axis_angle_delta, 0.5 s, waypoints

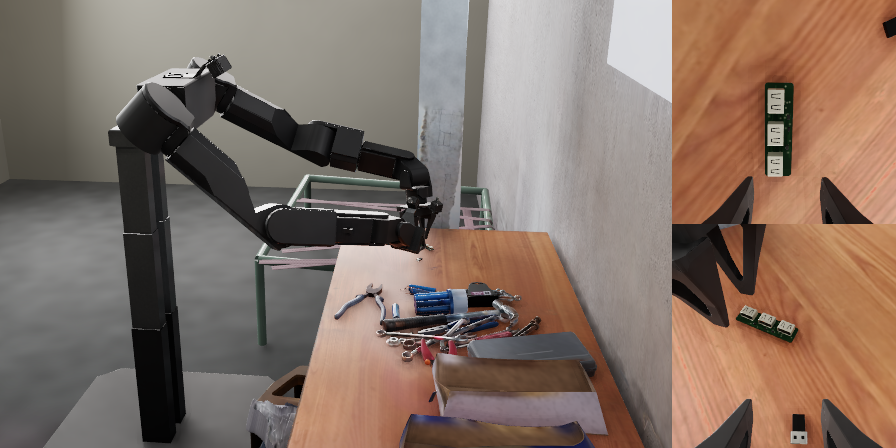R 582 143 47, 40 74 -54, 88 -47 0, 36. L 589 250 30, 11 -20 -97, -81 -59 3, 36. Camera 583 -1760 794, -11 93 -34, 99 11 0

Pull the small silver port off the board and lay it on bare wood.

right position: -1.2 -4.0 3.4; rotation: 0.73 0.03 -0.69 1.7; gripper: 3.6
left position: 0.4 0.2 6.4; rotation: -0.36 -0.89 -0.29 2.9; gripper: 3.6
